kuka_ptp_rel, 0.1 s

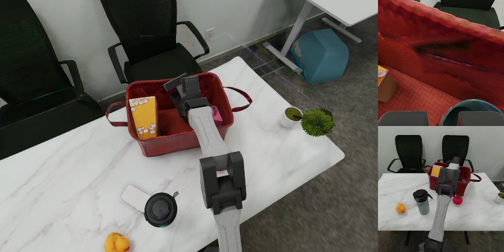R joints -37 138 120 -27 -12 -17, 498 -350 71, 68 -25 -69, -28 -96 7, 5. Camera 158 5 775, 33 -39 -86, -76 -65 0

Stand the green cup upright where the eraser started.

PTP_REL {A1 0.13, A2 -1.61, A3 0.41, A4 -1.19, A5 0.16, A6 0.02}
GRIP(0.0)
